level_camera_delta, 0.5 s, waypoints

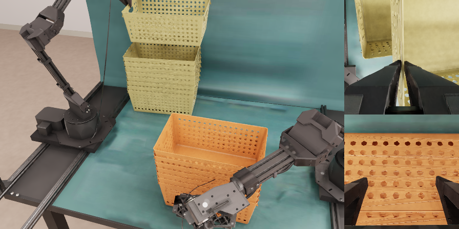R 71 713 520, 19 79 59, -96 1 30, 70. L -165 352 1125, 32 93 20, 93 -27 -25, 2. Camera 807, -2 60 80, 100 4 0

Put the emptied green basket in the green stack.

R500500500500500500499 L474550542495495503498
